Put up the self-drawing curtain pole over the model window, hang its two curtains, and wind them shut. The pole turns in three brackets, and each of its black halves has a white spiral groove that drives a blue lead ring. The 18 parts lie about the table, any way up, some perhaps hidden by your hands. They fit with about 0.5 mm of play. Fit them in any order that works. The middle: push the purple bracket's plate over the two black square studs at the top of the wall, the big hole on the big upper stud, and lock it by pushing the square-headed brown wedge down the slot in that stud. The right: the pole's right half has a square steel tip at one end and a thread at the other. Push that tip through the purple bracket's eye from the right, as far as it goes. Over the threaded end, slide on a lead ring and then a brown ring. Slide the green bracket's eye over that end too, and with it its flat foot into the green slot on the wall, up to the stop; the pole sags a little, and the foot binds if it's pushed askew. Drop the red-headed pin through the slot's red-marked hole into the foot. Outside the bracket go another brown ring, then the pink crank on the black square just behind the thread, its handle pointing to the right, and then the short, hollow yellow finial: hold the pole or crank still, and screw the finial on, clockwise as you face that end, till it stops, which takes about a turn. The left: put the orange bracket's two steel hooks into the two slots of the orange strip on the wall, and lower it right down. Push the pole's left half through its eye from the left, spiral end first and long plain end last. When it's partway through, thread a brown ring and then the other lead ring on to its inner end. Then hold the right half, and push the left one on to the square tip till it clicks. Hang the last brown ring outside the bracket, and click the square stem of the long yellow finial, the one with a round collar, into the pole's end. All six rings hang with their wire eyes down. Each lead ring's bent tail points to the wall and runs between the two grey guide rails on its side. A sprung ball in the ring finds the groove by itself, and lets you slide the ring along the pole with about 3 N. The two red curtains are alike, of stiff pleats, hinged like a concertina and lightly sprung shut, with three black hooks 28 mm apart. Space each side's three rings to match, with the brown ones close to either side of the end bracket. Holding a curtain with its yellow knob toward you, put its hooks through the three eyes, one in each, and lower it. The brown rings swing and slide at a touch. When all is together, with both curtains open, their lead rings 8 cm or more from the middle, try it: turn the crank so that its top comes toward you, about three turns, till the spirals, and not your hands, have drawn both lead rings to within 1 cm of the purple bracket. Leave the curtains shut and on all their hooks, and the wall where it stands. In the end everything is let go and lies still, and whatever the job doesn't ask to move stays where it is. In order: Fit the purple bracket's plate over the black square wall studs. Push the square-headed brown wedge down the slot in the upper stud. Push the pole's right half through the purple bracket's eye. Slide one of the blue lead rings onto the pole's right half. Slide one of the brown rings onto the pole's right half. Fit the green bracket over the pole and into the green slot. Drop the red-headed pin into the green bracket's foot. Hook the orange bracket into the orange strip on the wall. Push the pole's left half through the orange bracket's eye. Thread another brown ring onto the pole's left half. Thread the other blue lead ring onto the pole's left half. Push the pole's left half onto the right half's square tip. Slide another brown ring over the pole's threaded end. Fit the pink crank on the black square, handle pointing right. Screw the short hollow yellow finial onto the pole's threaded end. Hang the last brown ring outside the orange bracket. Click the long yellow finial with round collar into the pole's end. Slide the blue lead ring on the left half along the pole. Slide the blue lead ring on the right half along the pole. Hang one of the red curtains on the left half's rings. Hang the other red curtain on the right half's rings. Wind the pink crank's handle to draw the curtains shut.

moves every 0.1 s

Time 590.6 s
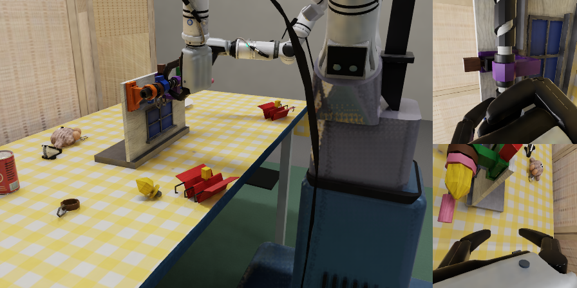C521 R482543556439568460421445527039e583490568 L469544486415540535537592485020e518434445

R517496495501497519500e518540488 L493498502
R522494486500497518500 L493498502
R524494481501497517500 L493498502
R517497485500498511500 L493498502
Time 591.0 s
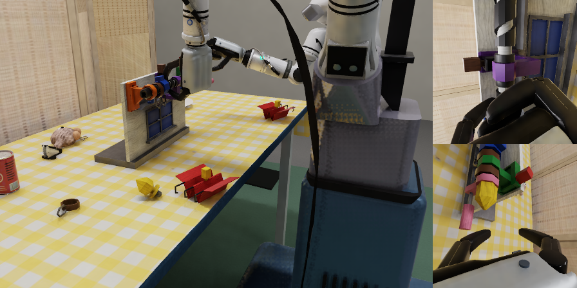C521 R490541551426552458436427523039e589504563 L469544486415540535537592485020e518434445

R513499486500499507500 L493498502
R512498486500499506500 L493498502
R511500485500499505500 L493498502
R508500489500499505500 L493498502
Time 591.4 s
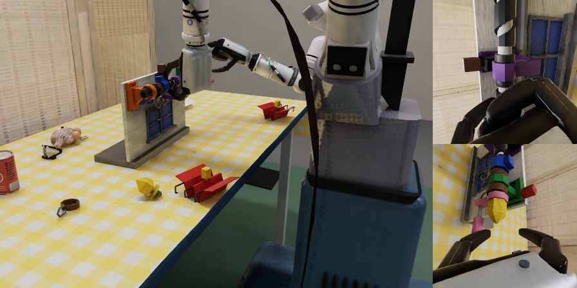C521 R495540545422546457442422523039e590509560 L469544486415540535537592485020e518434445

R507500490500499504500 L493498502
R506500492 L493498502
R505500493500500502500 L493498501
R505500493499499503500 L493498501
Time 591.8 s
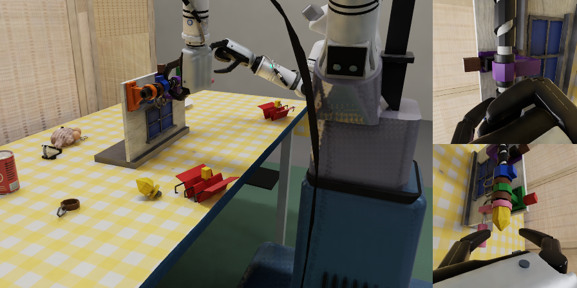C521 R497540542421542456445420522039e591512557 L469544486415540535537592485020e518434445

R505500493 L493498502
R505500494500500502500 L493498502
R503500496 L493498501
R501501498 L493498501
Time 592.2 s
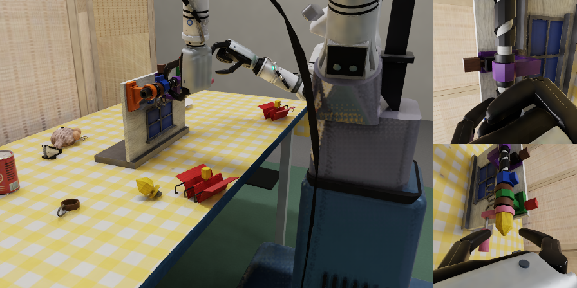C521 R498540541420540456446418522039e591514556 L469544486415540535537592485020e518434445

L493498501
L493498501
L493498501
L493498501
L493498501
L493498501
L493498501
L493498501
L493498501
L493498501
L493498501
L493498501
R494503497 L493498501
R489506494 L493498501
R489504495 L493498501
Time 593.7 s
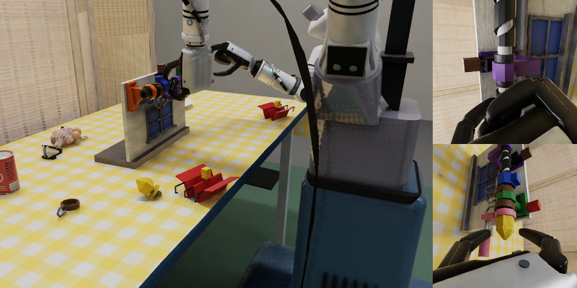C521 R496542539420540456447418522039e589515554 L469544486415540535537592485020e518434445

R491503496 L493498501
R491503497 L494498501
R492504496 L494498501
R493503498 L493498501
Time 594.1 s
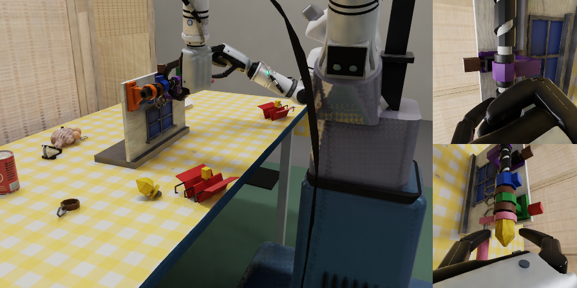C521 R493543537420540456447418522039e587517552 L469544486415540535537592485020e518434445

R493503498 L493498501
R493503498 L494498501
R494502498 L494498501
R495501498500500500489 L493498501
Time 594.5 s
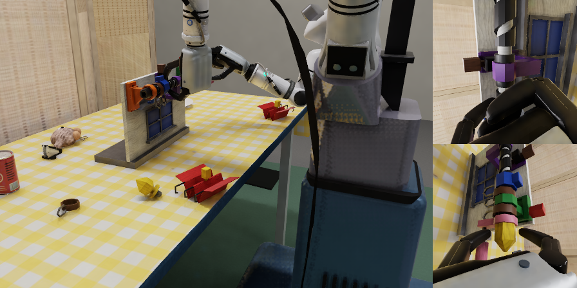C521 R491544536420540456447418522038e585518551 L469544486415540535537592485020e518434445

R496501499500500500489 L493498501
R497501500500500500465 L494498501
R498500501500500500470 L494498501
R499500500500500500479 L493498501
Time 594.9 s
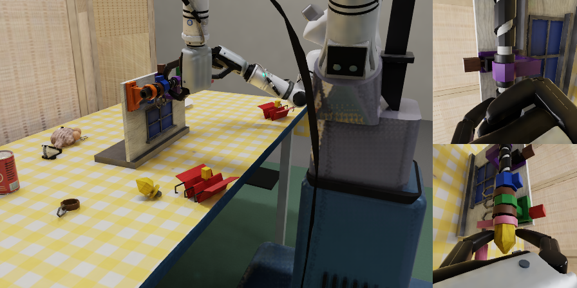C521 R491544536420540456447418522026e585518550 L469544486415540535537592485020e518434445

R499500500500501500479 L493498501
R499500500500501500479 L494498501
L494498501
L493498501
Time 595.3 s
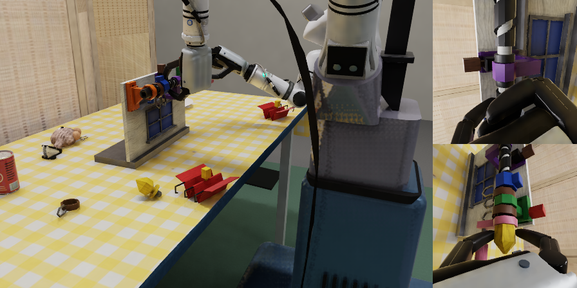C521 R491544536420540456447418522026e585518551 L469544486415540535537592485020e518434445

L493498501
L494498501
L494498501
L493498501
L494498501
L494498501
L493498501
L493498501
L494498501
L494498501
L494498501
R499500500497499493490 L494498501
R499501500494499486490 L494498501
R500501499493499483490 L494498501
R501501499493499483490 L494498501
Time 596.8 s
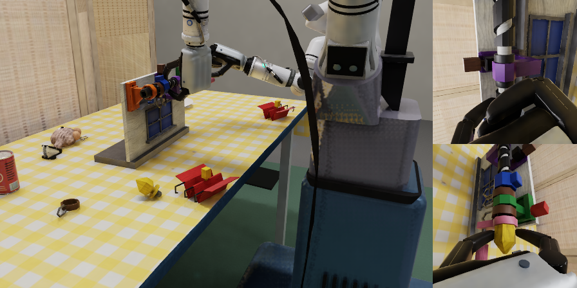C521 R490544536428551453433431528026e588509559 L468544486415539535536592485020e518434445

R501501499493499483490 L495498501
R501501499493499483490 L495498501
R500500500493499483490 L497498500501499500489
R500500500494499483490e505469514 L498498500500499500489
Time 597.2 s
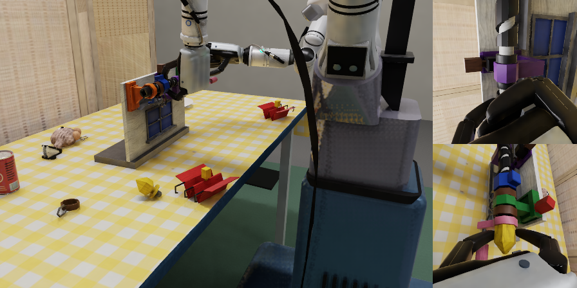C521 R490544536442562447419452533026e589495567 L467544486415538535536592486017e518434445

R500500500494500483490e503469512 L499498500500499500494
R501500500493500483490 L499498500500500500495
R501501500493500483490 L500499499500500500491
R500501500493499483490 L501499499500500500491
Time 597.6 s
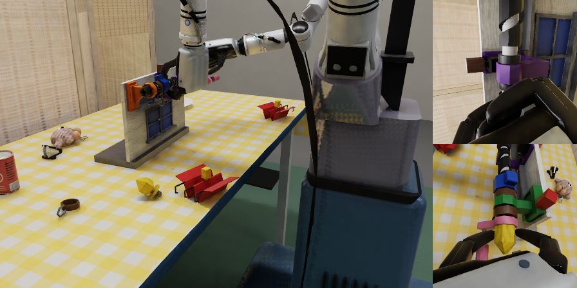C521 R490544536458568440410477537026e588481571 L466544486414537535535593486013e518434445

R500500500493499483490 L503500499500500499492
R501501500493500483490 L503500499500500499493
R501501500494500483490 L504500498500500499494
R501501500493500483490 L504500498
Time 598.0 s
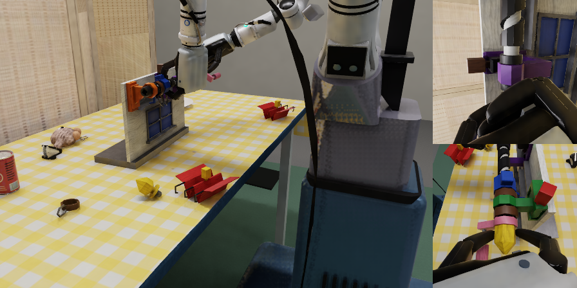C521 R490544536475570433407503538026e581464571 L466543486414536535534593487009e518434445

R501501500496500490490 L505501499
L505501499
L505501499
L505501499
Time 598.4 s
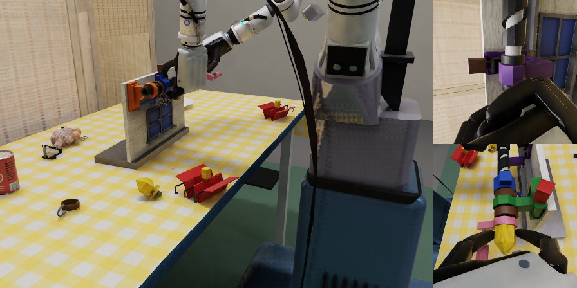C521 R490544536479570432408508537026e579459569 L465543486413536535534593487007e518434445

L506501499
L506501499
L506501498
L506502498
L506502498
L506502498
L507502499499500497500
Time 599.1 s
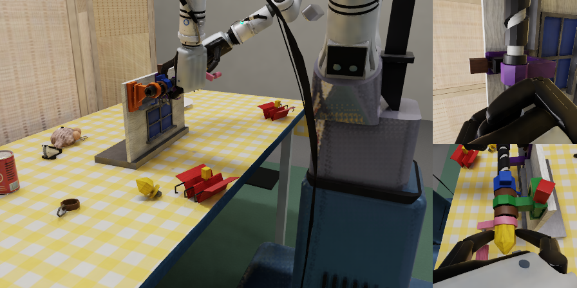C521 R490544536479570432408508537026e579459569 L465543486413536535533593487003e518434445

L507502498499500497500
L507502498
L508503498
L508503498
L507502498
L504501499499500499500
L500500500500500500500
L497499501501500501500
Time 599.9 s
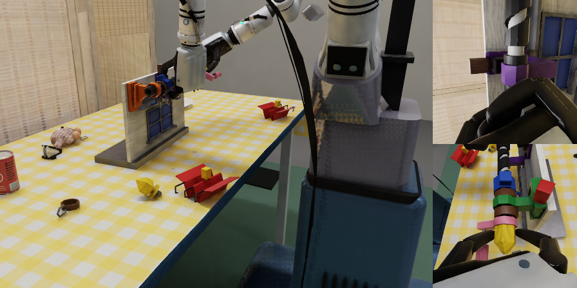C521 R490544536479570432408508537026e579459569 L465543487413535535533594487002e518434445

L494498501501500502500
L496498501501500501520
L497498501501499501520
L497498501501499501511
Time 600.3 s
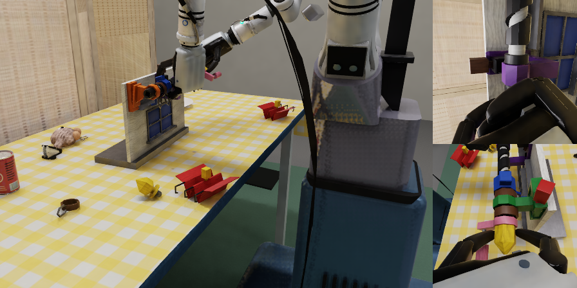C521 R490544536479570432408508537026e579459569 L464543487413535535532594488014e517434445

L498498501
L498498501
L498498501
L499497501500500500525
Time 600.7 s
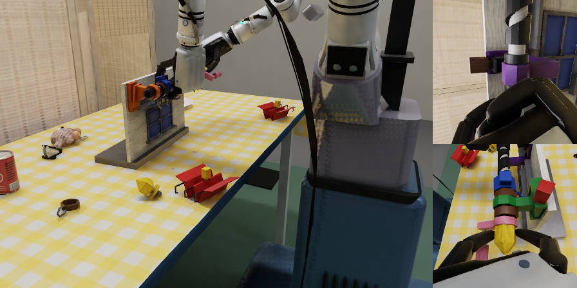C521 R490544536479570432408508537026e579459569 L464543486413535535532594488020e517434445

L501496500500500500525
L504496499500500501513
L506497498500500501505
L503497499
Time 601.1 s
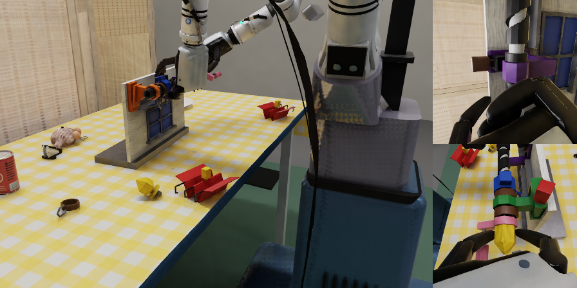C521 R490544536479570432408508537026e579459569 L466542486413534535532594487035e519433444

L500498501
L504497499
L508495497
L511494496
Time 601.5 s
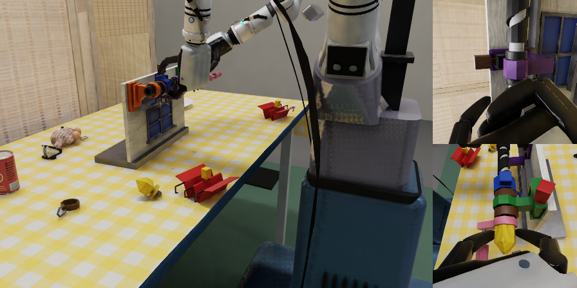C521 R490544536479570432408508537026e579459569 L467541485412533535531594487038e520431444

L512493496
L518490495
L500500500
L500500500500500500500
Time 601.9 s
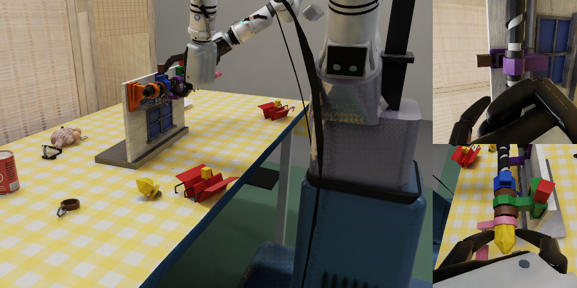C521 R490544536479570432408509537026e579459569 L470540484413534535532594487041e522429443

L498500498
L503499499
L499498501
hold
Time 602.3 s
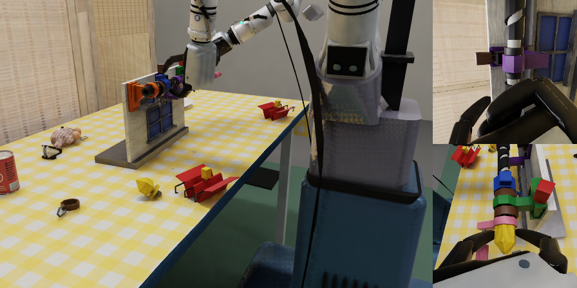C521 R490544536479570432408509537026e579459569 L470540483412534534531594487041e522429443

R501501500500500500514
R500501500500500500507
R501500501500500500518
R501499502500500500515
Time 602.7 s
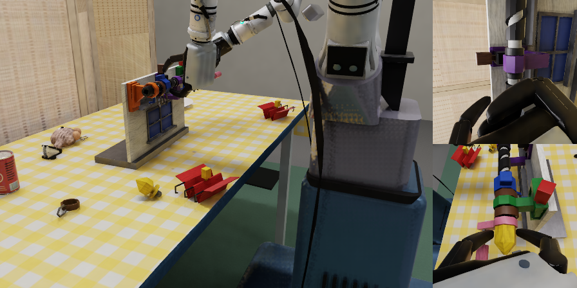C521 R490544535479570431407509537032e579459569 L470540483412534534531594487041e522429443

R501499502500500500509e497494498
R499498504e497494498
R501495509
R502491513
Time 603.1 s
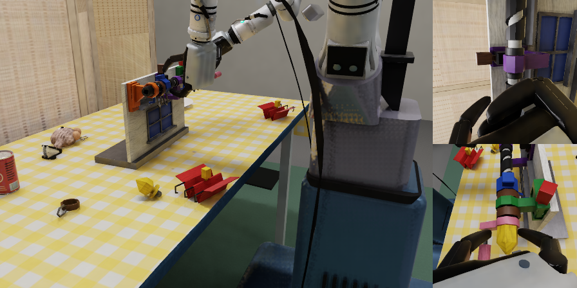C521 R491543536480569431407509536036e580456569 L470540483412534534531594487041e522429443

R504483520
R505477525
R502484519
R500495509
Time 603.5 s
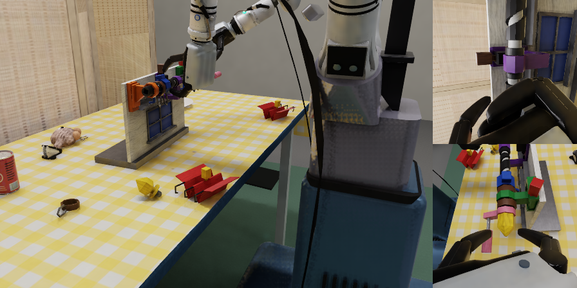C521 R492537542480570431407509537036e585451569 L470540483412534534531594487041e522429443

R500499502
R499499503
R499499503
R499499504
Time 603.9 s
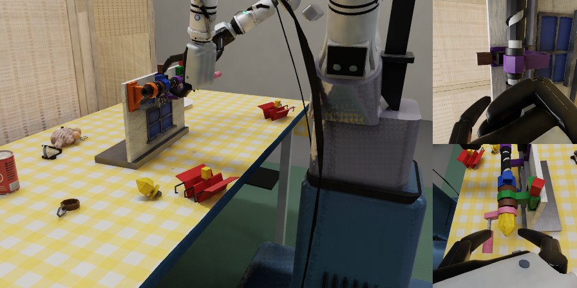C521 R493537542480570431407509536036e585451569 L470540483412534534531594487041e522429443

R499499504
R499499504
R499498504
R499498503
R499499503
R499499503
R499499503
R499499502 L501502499
R499499502 L503504498
R499499502 L507505497
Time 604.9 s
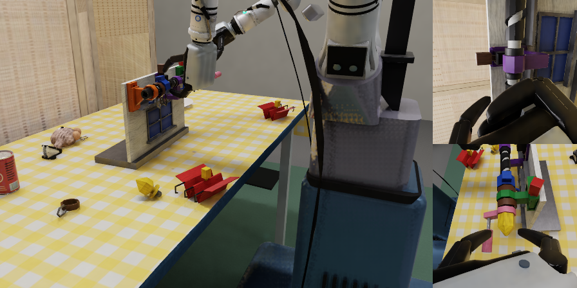C521 R492537542480570431407509537036e585451569 L471540483412533534530594488041e522429443

R500499502 L510506496
R500499502 L514503494
R499499502 L515500493
L513499495
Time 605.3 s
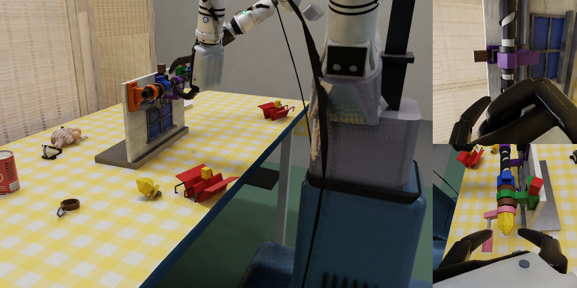C521 R493537543479570431407509537036e585451569 L475541481412533534530594487041e524427443

L510499496
L509498496
L509498496
L508498496
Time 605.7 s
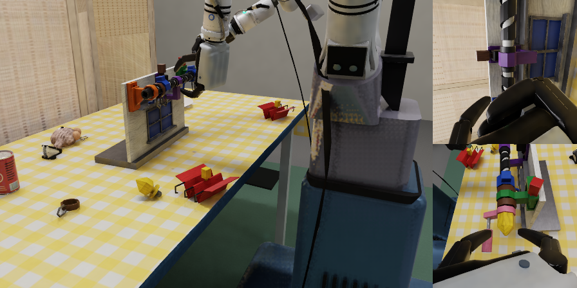C521 R492537543479570431407509537036e585451569 L478539480412533535530594487041e526425442

L508499495
L508499495
L506499496
L503500498
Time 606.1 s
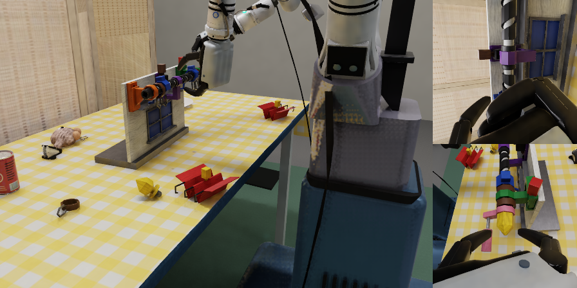C521 R492537543479570432407509537036e585451569 L480538479412533535530594488041e527424441

L502502498
L502502498
L502502498
L502502498
L502502498
L502502498
L502502498
L502502498
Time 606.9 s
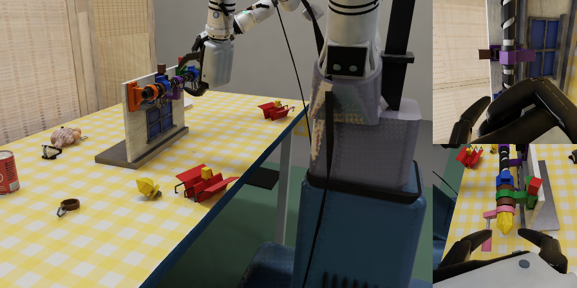C521 R492537543479570432408509537036e585451569 L480538479412533534531594487041e527424441

L501501499
hold
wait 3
L493489501500507503500
L485476503500515507500
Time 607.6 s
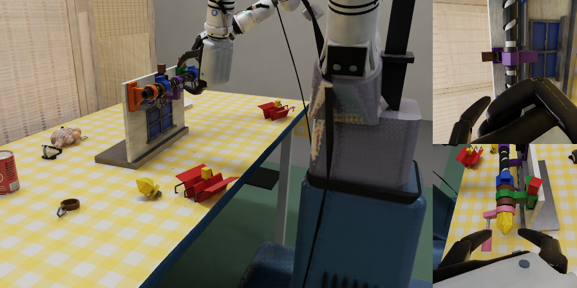C521 R492537543479570432408509537036e585451569 L479535480414531541527595485041e527423439

L479471502500516509500
L480473500500516508500
L479477499500516508500
L477480497500516509500
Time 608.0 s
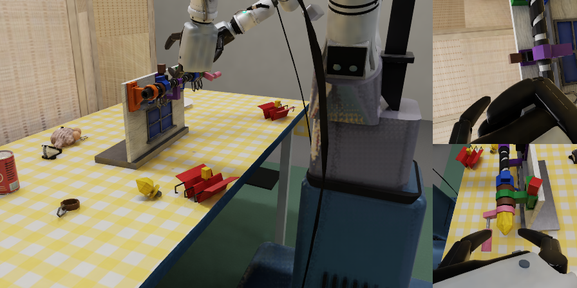C521 R492537543479570432408509537036e585451569 L471525480424521562510597479041e525419431

L477486495498515510500
L475490494498515510500e490501488
L475495491497515510500
L473498487497512510500
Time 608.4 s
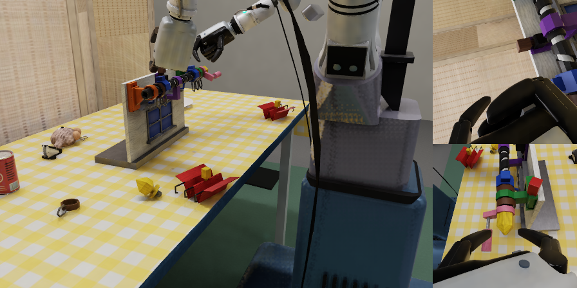C521 R492537543479570432408509537036e585451569 L461522478439514578490596475041e520419425

L476502486495514510500
L477504486494514510500
L478507484494514509505
L479508482494514509505
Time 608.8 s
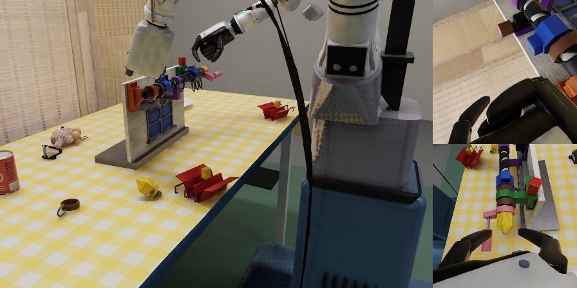C521 R492537543479570432408509537036e585451569 L453524472456514588471591471042e513423420

L479510479493514510500
L480511480493514510500
L482514479493513509500
L483516479492513509500
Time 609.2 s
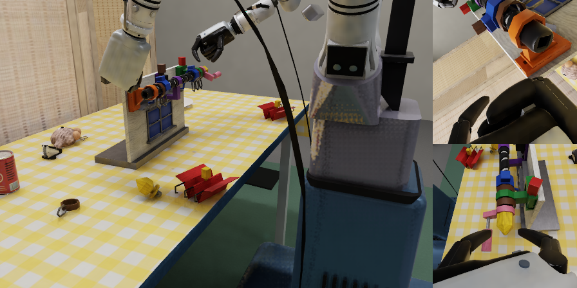C521 R492537543479570432408509537036e585451569 L445530464473519594452582469043e507427415

L484518478492514509500
L485518478492514510500
L486520477491513509500
L487521478491514509500
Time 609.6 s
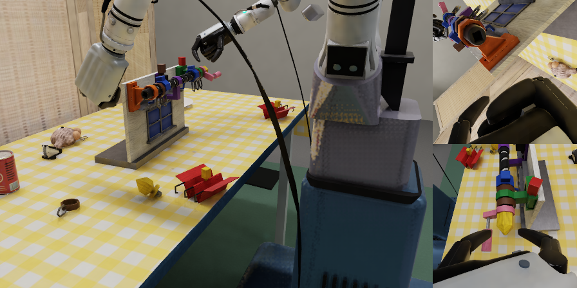C521 R492537543479570432408509537036e585451569 L439537455490529595435570472043e501433410

L488522477491514509500
L488523476491513509500
L489524477491513509505
L490524477491513509505
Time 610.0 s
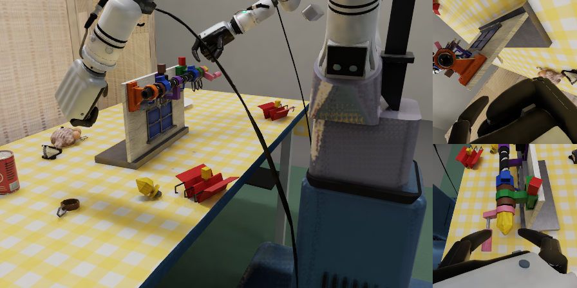C521 R492537543479570432408509537036e585451569 L434546445504541591421557478044e496441406

L491524476491513510500
L491524475490513510500e490523484
L492525476490513509500e491523483
L490523477493509509500
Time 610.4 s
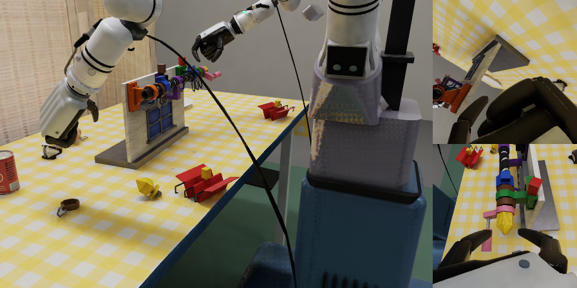C521 R492537543479570432408509537036e585451568 L430556435514555582410542487044e492450402

L493525477489512510500
L494525477489512510500
L495524479489512510500e495524496
L496524478489511510500
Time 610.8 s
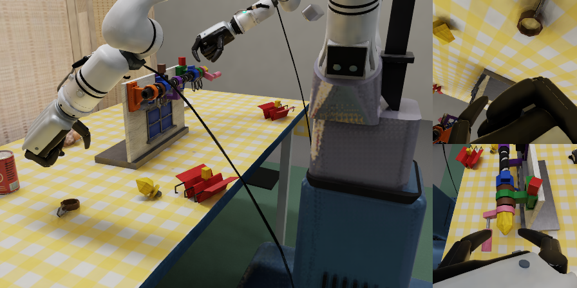C521 R492537543479570432408509537037e585451568 L428566426518571568404526498044e489459402

L496523480490509511500
L497522481489509511500
L500514489494506506500
L500512491494505505500
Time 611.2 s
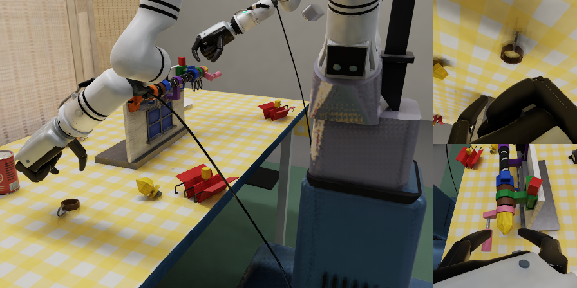C521 R492537543479570432408509537037e585451568 L426573420515581557401514506044e488468403

L499512489492506507500
L500513489493505506500
L500508493496502504500
L500506495497502504500
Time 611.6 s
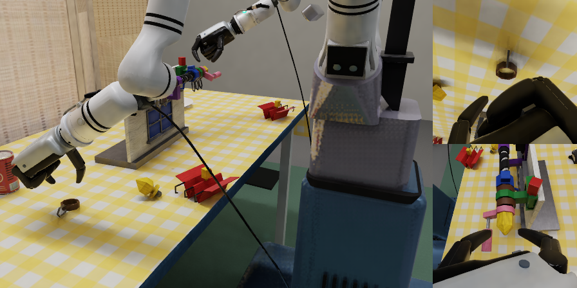C521 R492537543479570432408509537037e585451568 L426577416512587549401507511045e488473404

L500507494496503504500
L501508493496502503500
L500506494497502503500
L500506495497503503500e501507494
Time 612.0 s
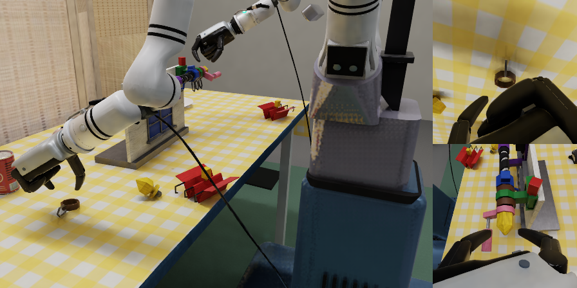C521 R492537543479570432408509537037e585451568 L426580414509590543401503515045e488477404

L500506494496503503500
L501505496497502503500
L500502498
hold
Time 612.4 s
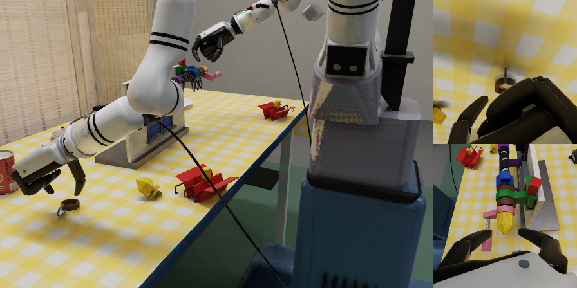C521 R492537543479570432408509537037e585451568 L426581413508591540401501517045e489479403

hold
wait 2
L501508502
L502516505
L504520507
